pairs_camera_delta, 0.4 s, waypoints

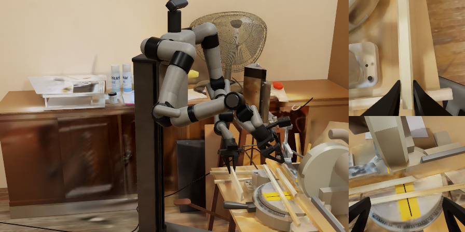R 375 138 1482, 67 72 18, -11 34 -93, 89. L 241 231 1744, 7 97 -24, -100 7 0, 15. Base. Camera 879, 0 -94 -34

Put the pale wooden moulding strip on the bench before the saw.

R: position x=+0 y=+0 z=+0 rotation rx=+0.0 ry=+0.1 rz=+0.1 | L: position x=+4 y=+8 z=-9 rotation rx=-0.6 ry=+0.0 rz=-0.3 grip=-15
